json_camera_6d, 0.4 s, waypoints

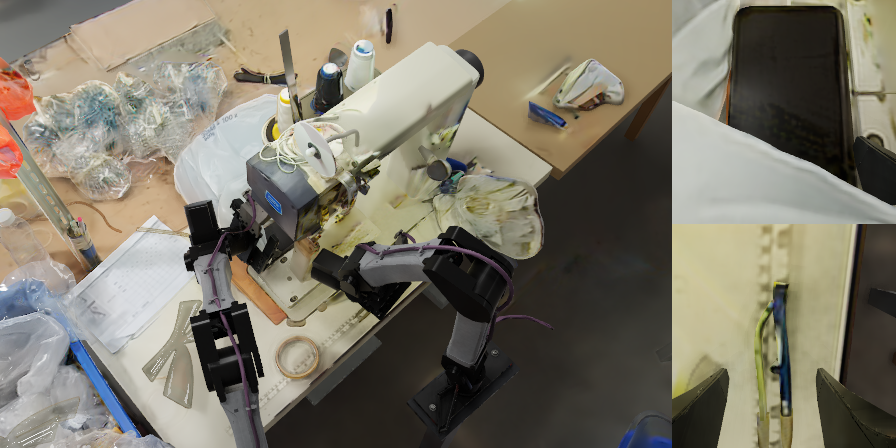R 87 159 1373, 35 6 94, 72 62 -31, 50. L -158 32 1413, 64 -27 72, 66 67 -34, 86. Camera 1255, 0 -55 -84
{"right": {"position": [0.087, 0.159, 1.373], "rotation": [0.596, -0.785, -0.170, 0.724, 0.616, -0.309], "gripper": 0.050}, "left": {"position": [-0.158, 0.032, 1.413], "rotation": [0.389, -0.693, -0.607, 0.664, 0.668, -0.337], "gripper": 0.086}}

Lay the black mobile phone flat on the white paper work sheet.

{"right": {"position": [0.087, 0.161, 1.374], "rotation": [0.593, -0.789, -0.161, 0.727, 0.611, -0.313], "gripper": 0.050}, "left": {"position": [-0.156, 0.043, 1.422], "rotation": [0.388, -0.712, -0.586, 0.663, 0.657, -0.359], "gripper": 0.087}}
